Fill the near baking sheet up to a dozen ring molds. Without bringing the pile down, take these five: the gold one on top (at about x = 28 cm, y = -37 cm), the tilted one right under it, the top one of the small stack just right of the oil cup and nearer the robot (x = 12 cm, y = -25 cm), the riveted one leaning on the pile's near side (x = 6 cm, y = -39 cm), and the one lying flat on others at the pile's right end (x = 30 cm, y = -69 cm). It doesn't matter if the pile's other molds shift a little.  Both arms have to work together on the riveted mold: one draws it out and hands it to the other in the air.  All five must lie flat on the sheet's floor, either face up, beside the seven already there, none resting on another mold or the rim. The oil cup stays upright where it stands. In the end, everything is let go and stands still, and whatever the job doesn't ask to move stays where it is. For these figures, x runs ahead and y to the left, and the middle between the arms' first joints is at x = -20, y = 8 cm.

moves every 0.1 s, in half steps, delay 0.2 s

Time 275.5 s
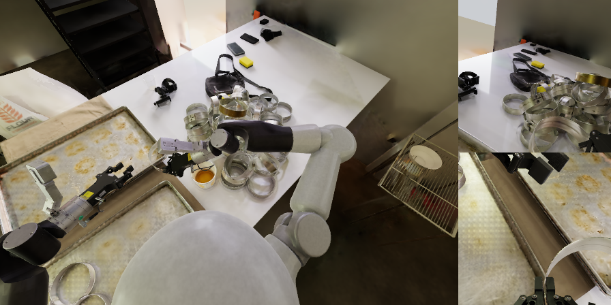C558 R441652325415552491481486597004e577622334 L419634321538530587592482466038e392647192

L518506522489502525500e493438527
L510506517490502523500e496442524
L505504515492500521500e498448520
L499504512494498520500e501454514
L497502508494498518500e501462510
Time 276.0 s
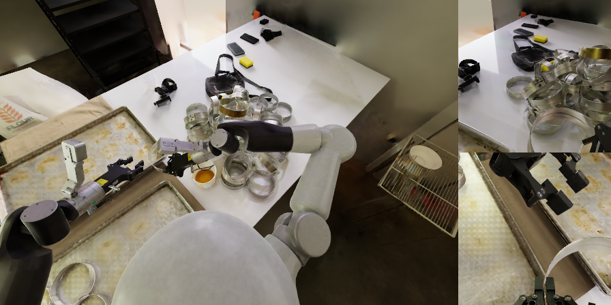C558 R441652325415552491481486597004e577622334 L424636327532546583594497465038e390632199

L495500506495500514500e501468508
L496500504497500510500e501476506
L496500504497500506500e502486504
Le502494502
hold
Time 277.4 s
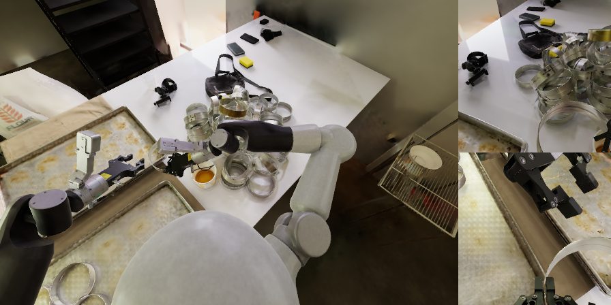C558 R441652325415552491481487597004e577622334 L423638330525554580594507466038e391623204

L526536565489504505495
L522534559492504503495e524480563
L516530546496502502493e518484542
L511526535
L506518521
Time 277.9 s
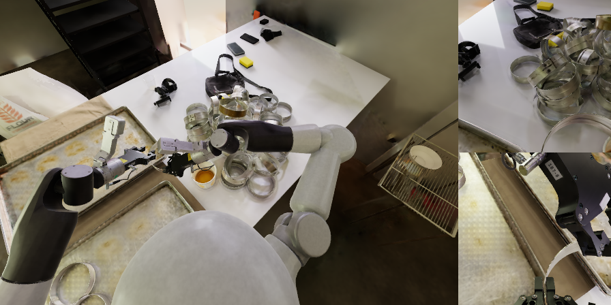C558 R441652325415552491481487597004e577622334 L427647345525561575593508463032e395621219

L505514513
L501508506500500500470
L502504504500500500471
L500500502500500500482
L496500502500498500495
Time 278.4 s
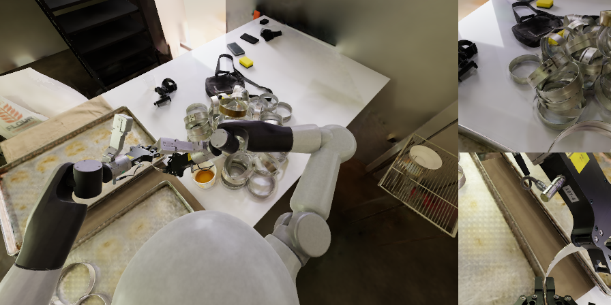C558 R441652325415552491481487597004e577622334 L429649348525561575592508463012e396620223

L496500502502498500495
L496498500502500500495
hold
hold
L496498502
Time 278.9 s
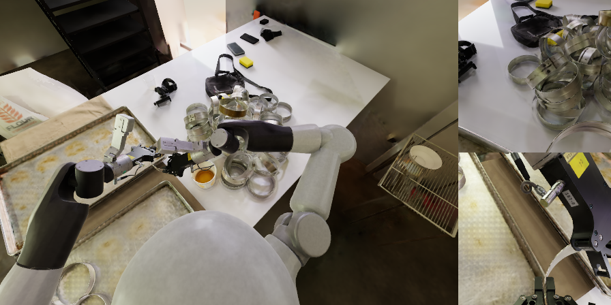C558 R441652325415552491481487597004e577622334 L429650348525561575592508462006e397621223

L496498502
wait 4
R500500500500500500514
R500500500500500500505
hold
L504500500
hold
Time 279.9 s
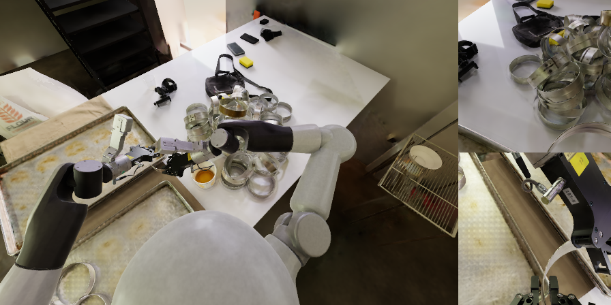C558 R441652325415552491481486597010e577622334 L428650348525561575592508463005e396621223

hold
hold
R502500500500500500510
R504498500500500500510
R512486501500500500517 L504504496
R518474502502502500512 L504510496
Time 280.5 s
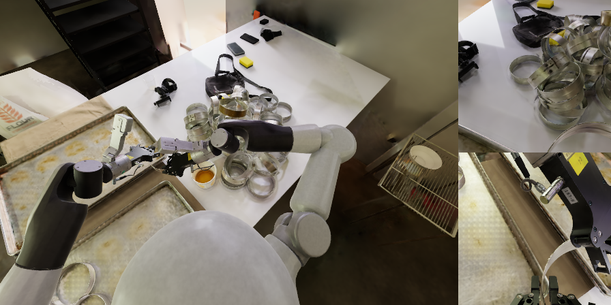C558 R441652325415552491481487597016e578622333 L428650348525561575593508463005e396621222

R533456513500504502509 L510524483498504498496
R546444523496508504500 L511536471498506498496
R562436546491514507500 L518548445496516500496
R570432559489518509500 L526554424494524501496
R568438567487520509500 L528550402494532501496
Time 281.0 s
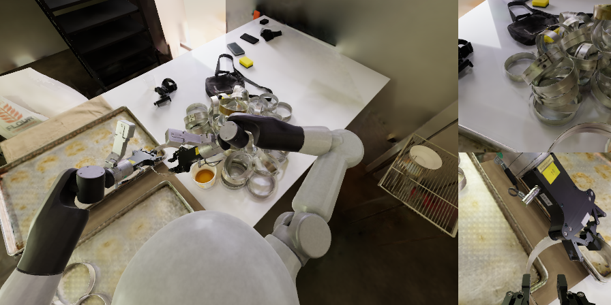C558 R450645328415552492485490598029e584623330 L430654344528561574591508459005e395622219

R562444562487520509500 L533544389494540501496
R546460547491516505500 L532542383494542501496
R531470533495510506500 L534538381494542501496
R513482515 L534538381492542501496
R505490509 L534536381492542501496
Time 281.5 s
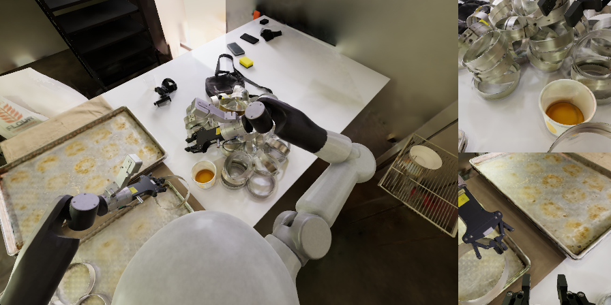C558 R465633341412548500499500600029e594629322 L440666315552565556569507428005e390623202

R500494502 L534536381494542501496
R500494502 L534536381494542501496
R500494502 L534538383492542501496
R500494500 L536538383492542501496
L533540391494536501496
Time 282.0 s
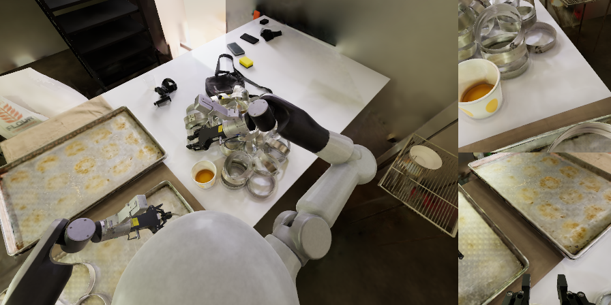C558 R465632342412547500500500600029e595629322 L449674288567568531540504408005e389623190

L532544397496528502496
L526544416496518500496
L523540432496510498496e505498466
L515530453e504494476
L507522469
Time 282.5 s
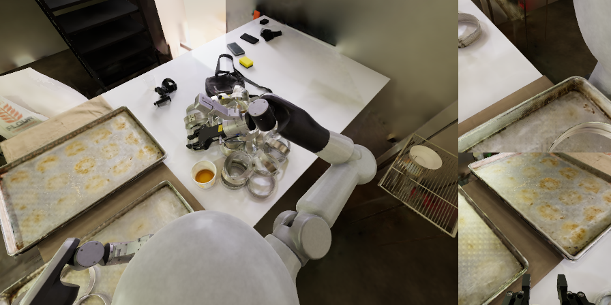C558 R465632342412547500500500600029e595629322 L456684264571569512515501401005e390625181

L503510486
L503504494
L502502496
L502502496
L502502496
